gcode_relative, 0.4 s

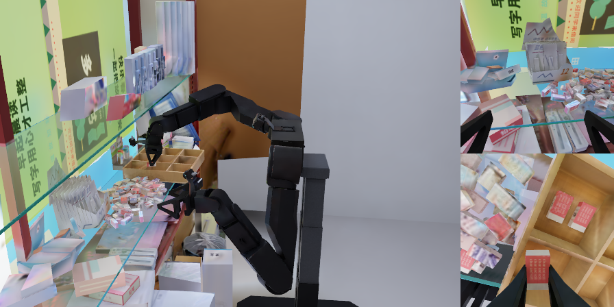R 673 -210 78, 17 -2 -98, 32 -95 7, 22. L 496 280 142, 98 -15 -9, -15 -99 0, 99. Base. Camera 165 1639 806, 9 -94 -34, -100 -9 0

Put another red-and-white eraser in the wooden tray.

T1 G91 G1 X-22.9 Y-34.3 Z-3.4 A-1.6 B-1.1 C-20.7 S17.9
